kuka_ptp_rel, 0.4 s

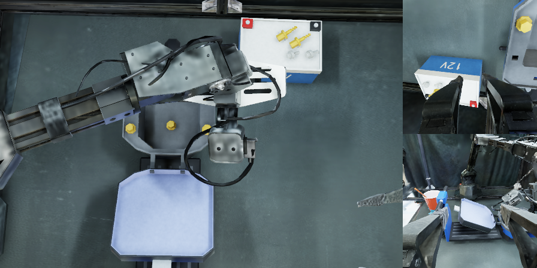R joints -1 -56 68 1 -15 -1, -1 -170 308, 1 100 4, 100 -1 1, 69. L joints 23 30 -23 2 67 111, 228 -41 135, 13 -23 -96, 1 97 -23, 25. Camera 9 18 883, 19 1 -98, 2 -100 -1

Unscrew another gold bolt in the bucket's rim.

L: PTP_REL {A1 -1.48, A2 -2.24, A3 2.82, A4 -1.26, A5 10.12, A6 42.29}
L: GRIP(28.5)
